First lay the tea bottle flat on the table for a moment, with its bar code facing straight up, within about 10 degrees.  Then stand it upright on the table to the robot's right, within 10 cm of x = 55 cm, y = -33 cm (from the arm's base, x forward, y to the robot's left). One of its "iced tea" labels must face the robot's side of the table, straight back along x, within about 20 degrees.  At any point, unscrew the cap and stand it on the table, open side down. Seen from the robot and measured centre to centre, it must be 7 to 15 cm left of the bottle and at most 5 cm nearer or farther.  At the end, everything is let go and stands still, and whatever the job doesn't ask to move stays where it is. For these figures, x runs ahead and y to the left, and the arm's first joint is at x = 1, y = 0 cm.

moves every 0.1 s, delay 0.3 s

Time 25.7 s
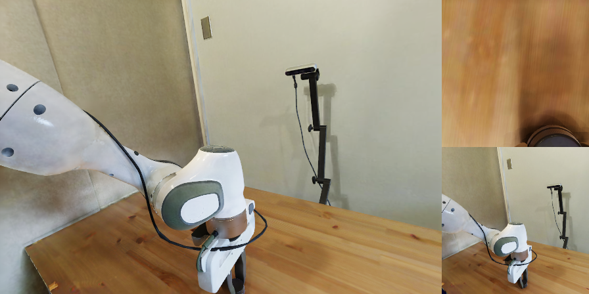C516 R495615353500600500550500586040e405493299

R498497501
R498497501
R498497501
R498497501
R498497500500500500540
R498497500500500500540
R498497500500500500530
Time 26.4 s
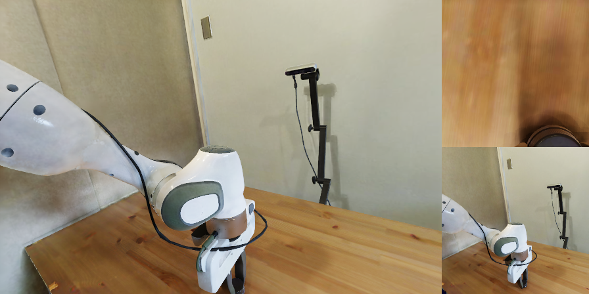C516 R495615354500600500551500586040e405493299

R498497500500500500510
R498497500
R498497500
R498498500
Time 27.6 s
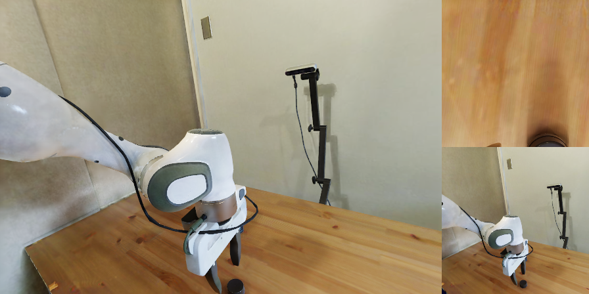C516 R489604356501600500551499586079e397491297

R472488506490502491500
R476488510490503490500
R474486516489504489500
R480488514490503491500
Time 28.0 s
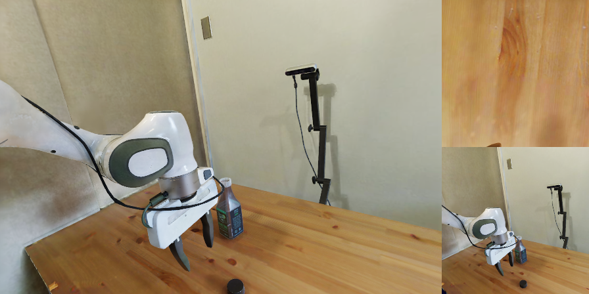C516 R474595362507600496555500584079e383488293

R482486519490502491500
R486484523490503490500
R487482530489503489500
R493484527491502491500
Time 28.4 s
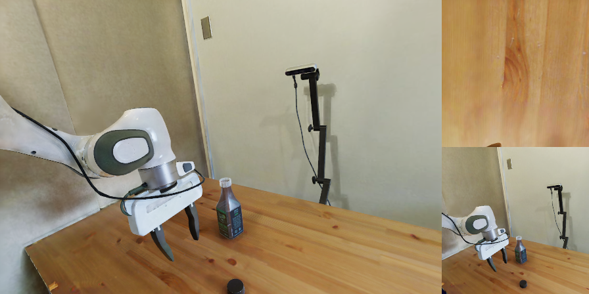C516 R465593367514598488559501581079e378488293

R499485534491502491500
R506487539490503491500
R510487547489504490500
R511493543491503493500
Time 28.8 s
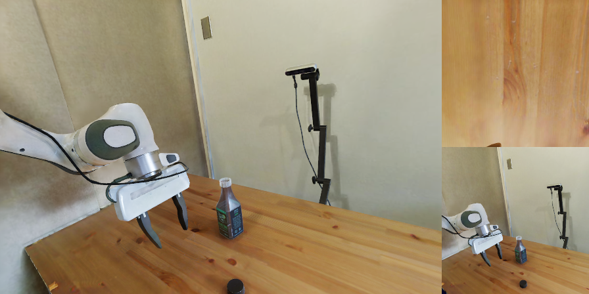C516 R457588374523595480562502579079e376488294

R516495548492504493500
R523495549491504493500
R526492553490505491500
R523495546492504494500
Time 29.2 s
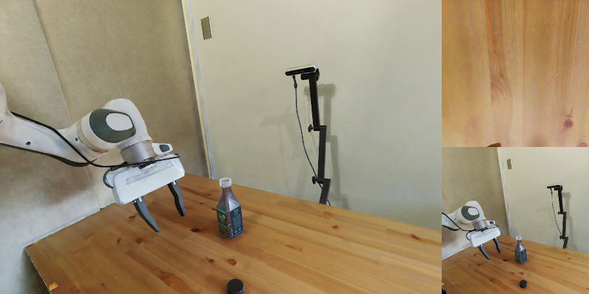C516 R456583382531591472564502576079e381489299

R527497548493504494500
R532496547492505493500
R537493550491505491500
R531497543493505493500
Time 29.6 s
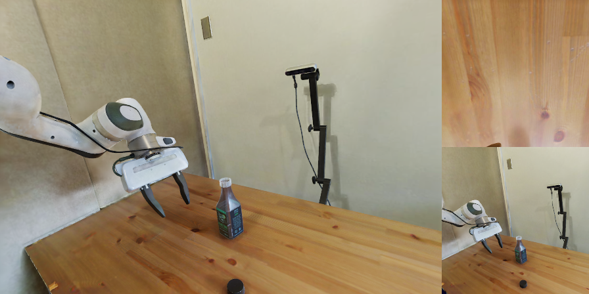C516 R459579393537586464567502574079e392492309

R535500543494505493500
R540501541493506492500
R543499539492506491500
R536501533494506493500
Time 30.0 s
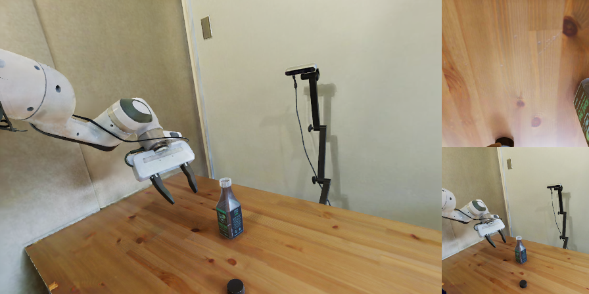C516 R464576403542580457570502572079e401499320

R534505529495506494500
R534506523495505495500
R534505519495505495500
R532505516496504496500
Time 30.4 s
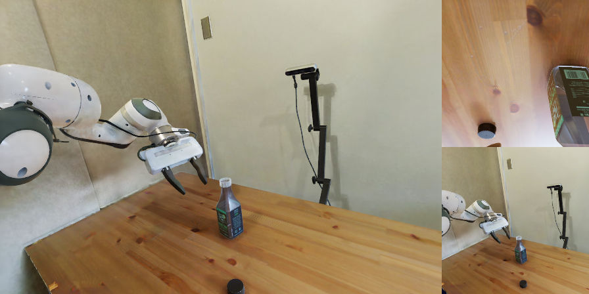C516 R471574412547573451572501569079e407509332

R529506514496503497500
R527507510496502498500
R526508506496502499500
R525509503496501499500
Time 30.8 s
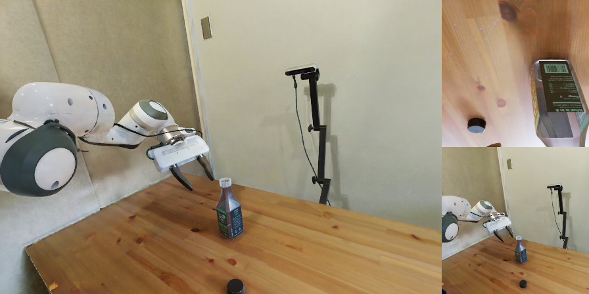C516 R476574417548570447575499567079e409516340

R525509501496501500500
R525509500496501500500
R522508500497501500500
R519507500497500500500
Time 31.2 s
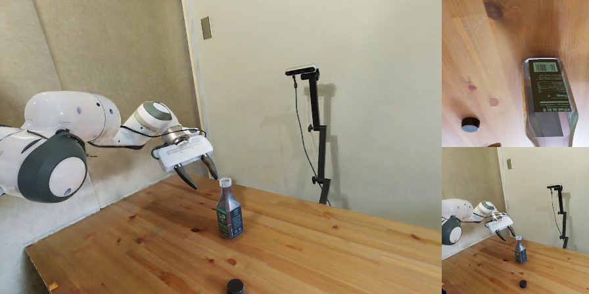C516 R479574419549569446576498566079e409521344

R517507500497500500500
R516506499496500500500
R516506499496500499500
R516507499496500499500
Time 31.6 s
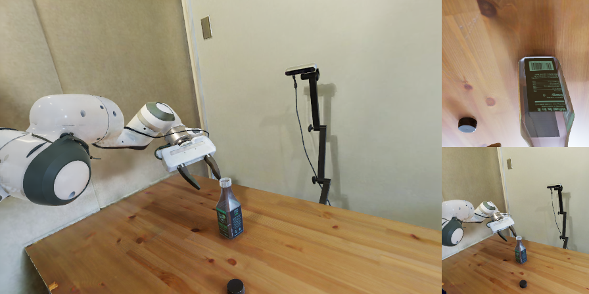C516 R481575419548569445576498565079e410523345

R516507499497500500500
R516507499497500500500
R516507498497500500500
R516507498497500500500
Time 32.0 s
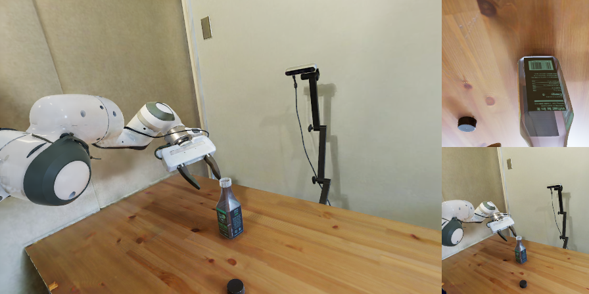C516 R481575419548568445576498565079e410523345

R516507498497500500500
R516507498497500500500
R516507498497500500500
R514507499
R511506500
R506504500
R503500500
R501497499
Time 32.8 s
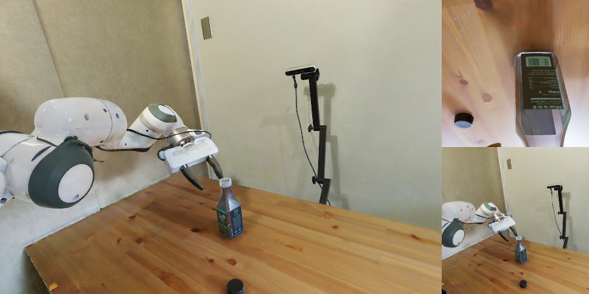C516 R484576419549567444575500566079e411525346

R501497499
R501497499
R501498499
R501498499
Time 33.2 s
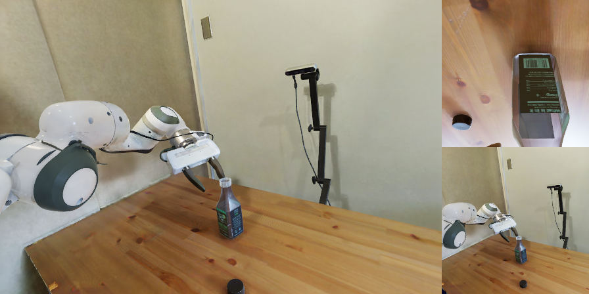C516 R485577419549567444576500565079e411526347

R501498499
R501498499
R501498499
hold
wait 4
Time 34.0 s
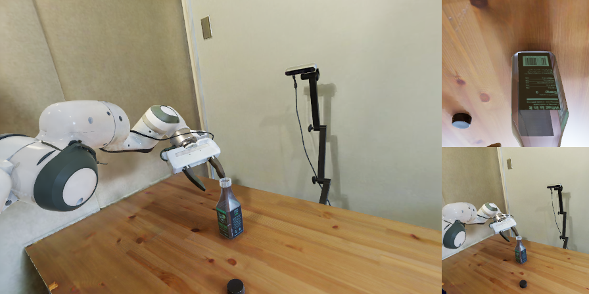C516 R486577419549567443576500565079e412526347

hold
hold
hold
hold
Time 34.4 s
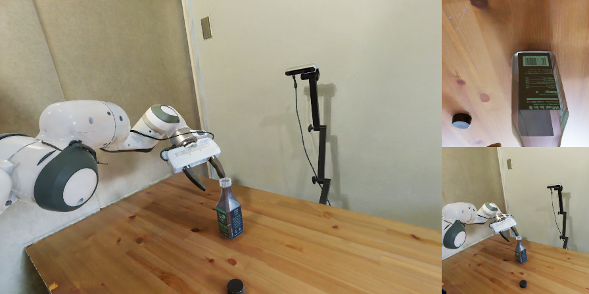C516 R486577419548567444576500565079e412526346

R503509496
R507518491
R512526486500499500500
R515531484
R515530482
R512525481
R506515485502500497500
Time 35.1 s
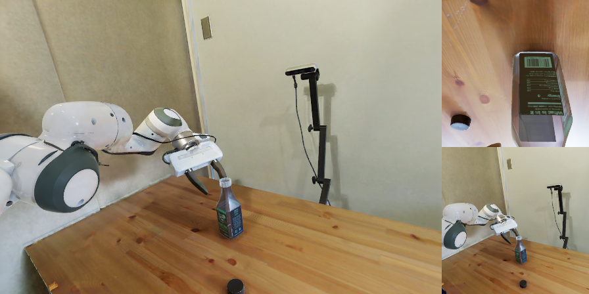C516 R488581417548567443575502566079e413526346

R503510486502500497500
R502508487503500497500
R503507487503500497500
R503507487503500498500
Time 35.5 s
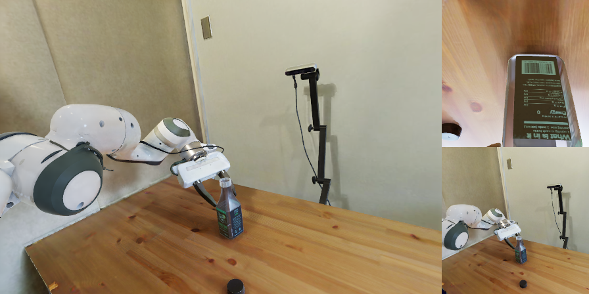C516 R493589413548567443575503566079e417526343

R502505489502501498500
R501504490502501498500
R501505491503501498500
R502506491503501497500
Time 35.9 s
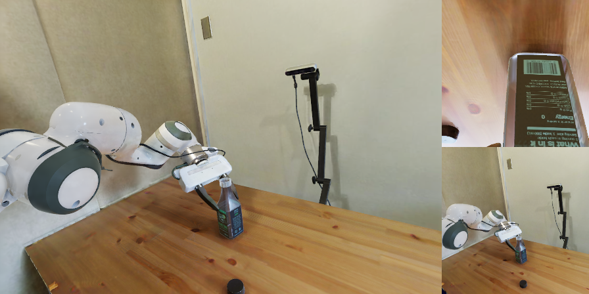C516 R494592411548566443574503567079e417524341

R502506490503501497500
R502504491503501497500
R501502492503501497500
R500500494503501497500
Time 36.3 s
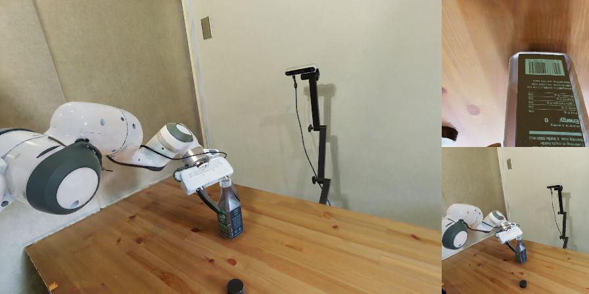C516 R495593409548566443574503567079e418523340

R499499494503501497500
R499499495502501498500
R499499495502501498500
R499499495502501498500
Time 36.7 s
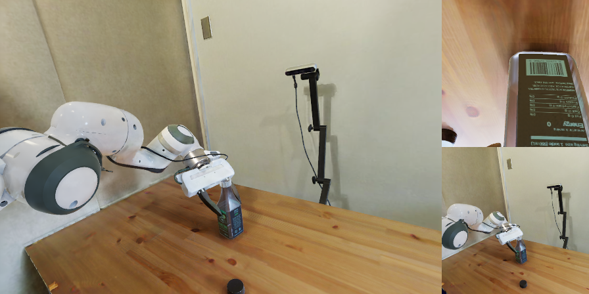C516 R496594408548567443574503567079e418523340

R499499495502501498500
R499499495502501498500
R499499495502501498500
R499499495502501498500
R499499495
R498500496
R498501498
R498502499
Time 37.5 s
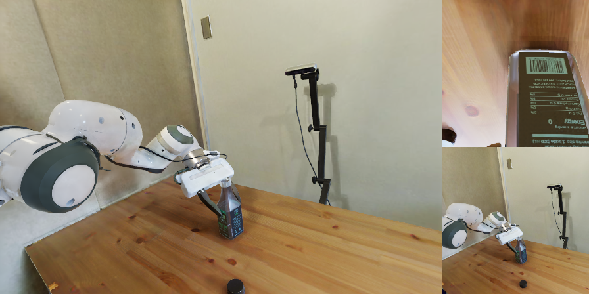C516 R496594408549566444575501567079e418522339

R499502500
R499502500
R499502500
R499502500
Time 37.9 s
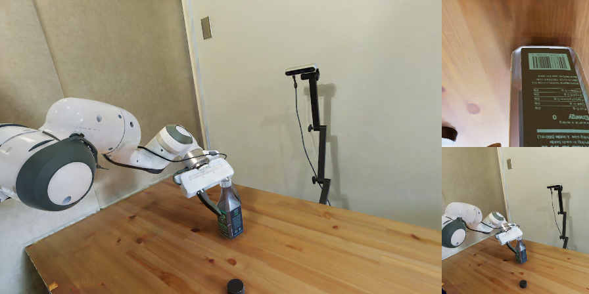C516 R496594407550566444575501567079e418521338

R499502500
R499502500
R498502500
R498501500
R497501500
R497500500
R497501500501500501492
R497501500501500501492
R497501500501501501485
R497501500501501501485
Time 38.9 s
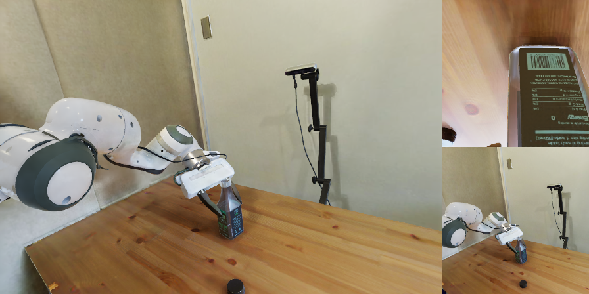C516 R496594407550566444575500567077e418521338

R497501500501501501485
R498501500500501501485
R498501500500501501485
R498501500500501501492
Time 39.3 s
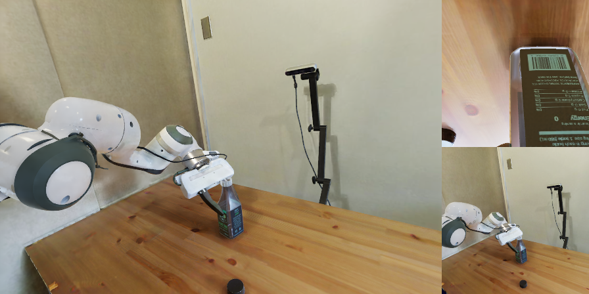C516 R496594407550566444575500567064e417520338

R497501500500500501492
R497495501503500504492
R496489501506500507490
R495484501512499512490
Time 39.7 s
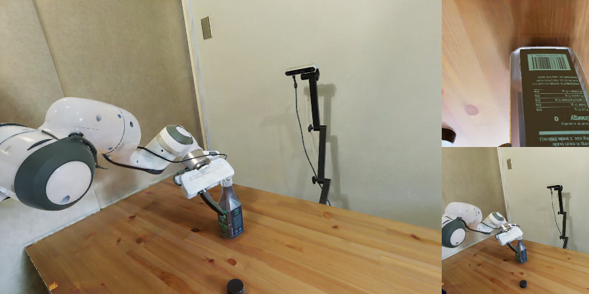C516 R496594407550566444575500567063e418520338

R495480499515498516490
R493479498517497519490
R491480496518496520490
R488486496518496520490
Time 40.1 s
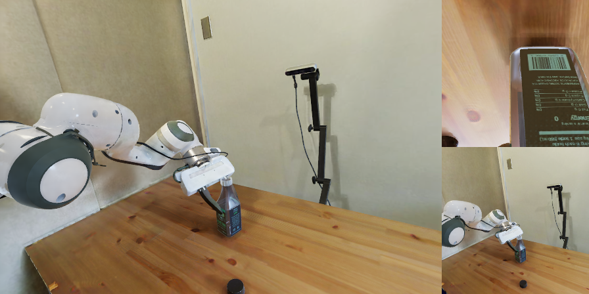C516 R495592408545573449576499565063e418518335

R486491496518495520490
R483497496518495519490
R482501497519495519490
R481503497519495519490
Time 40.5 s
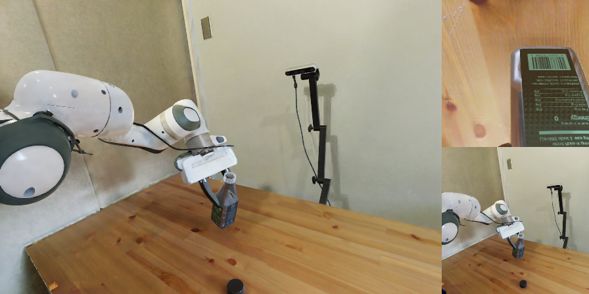C516 R494587407529589465576500565063e418510326

R481503496519494519490
R481504496519494518490
R481505496519494518490
R481506497519494518490
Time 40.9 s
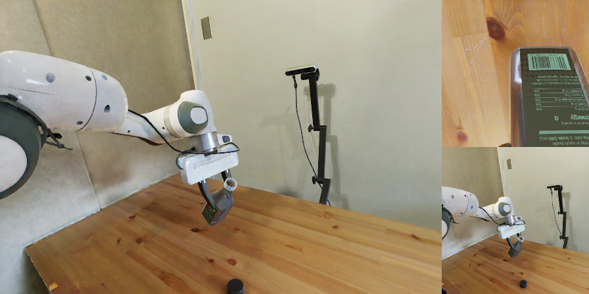C516 R489588407511598485575501566063e418505317

R482507498520494518490
R483508499520494517490
R484508500521495517490
R485510501521495517490
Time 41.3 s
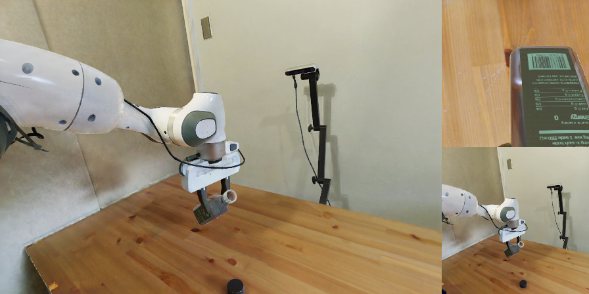C516 R484591405491599505574503567063e417501309

R486511502521495517490
R488514503521494516490
R490516507521494516490
R494511510517495512490
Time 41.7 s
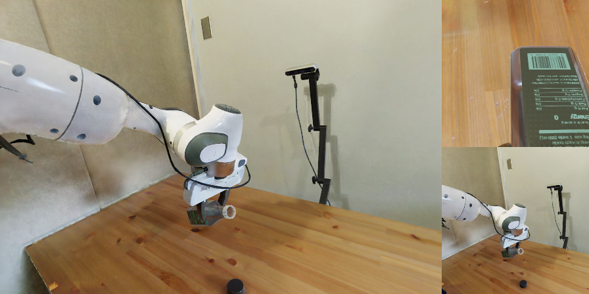C516 R480595404473593524573504568063e419501304

R497511514516495510490
R499509516515495509490
R499507517514495508490
R500506516511496505490
